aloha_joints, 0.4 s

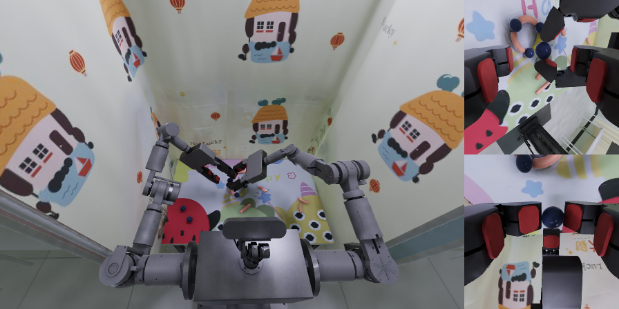R joints 18 98 95 52 50 53 77, 542 60 133, 10 66 -74, -99 15 0, 5. L joints -6 97 -66 -20 -67 104 -21, 526 91 180, -9 -64 -77, -16 -75 64, 106. Camera -124 56 1162, 65 -1 -76, -2 -100 0
[-0.107, 1.696, -1.160, -0.348, -1.177, 1.812, -0.371, 1.00, 0.321, 1.711, 1.657, 0.910, 0.870, 0.924, 1.342, 0.05]

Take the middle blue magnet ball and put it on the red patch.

[-0.107, 1.696, -1.160, -0.348, -1.177, 1.812, -0.372, 0.88, 0.327, 1.741, 1.650, 0.847, 0.852, 0.960, 1.409, 0.00]
